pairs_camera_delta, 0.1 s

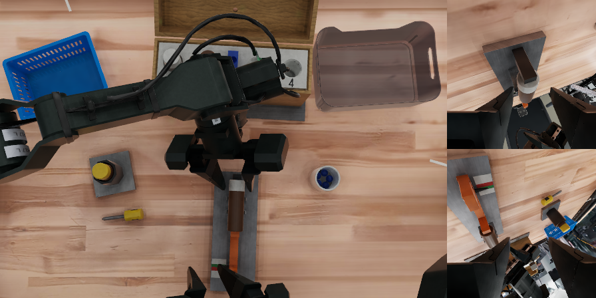R -24 182 716, -38 -52 77, -89 -2 -45, 44. L 20 58 788, 24 74 63, 93 0 -36, 43. Camera 858, 0 -11 -99

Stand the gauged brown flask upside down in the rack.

R: position x=+0 y=+0 z=+0 grip=+1 | L: position x=+0 y=+1 z=+6 rotation rx=+0.0 ry=+0.0 rz=+0.1 grip=+1
